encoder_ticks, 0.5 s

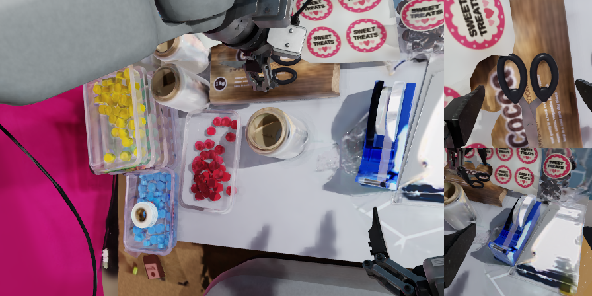R joints -77 18 -34 120 46 18 39, 275 -204 243, 75 23 -61, 28 -96 -3, 100. L joints -4 -92 100 -40 -39 24 41, 501 17 73, 1 2 -100, -99 17 0, 84. Camera 292 -192 701, 8 45 -89, 3 -89 -45
1174,2257,1666,3408,2566,2256,2496,100,2003,1006,3181,1596,1600,2317,2512,84

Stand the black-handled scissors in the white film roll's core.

1174,2257,1666,3408,2566,2256,2496,100,2099,1007,2983,1688,1821,2303,2576,43
